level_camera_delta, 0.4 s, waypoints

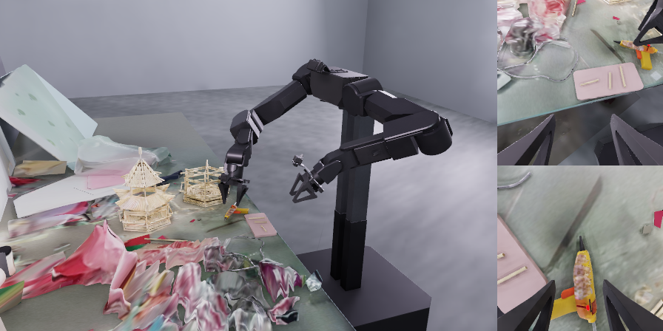R -64 730 1611, -14 93 -34, -93 -1 36, 49. L 154 649 1481, -74 67 -6, -7 0 100, 58. Camera 791, 0 34 94, 100 0 0

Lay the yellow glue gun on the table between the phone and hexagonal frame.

R498435510498500501501 L500500500500500500501
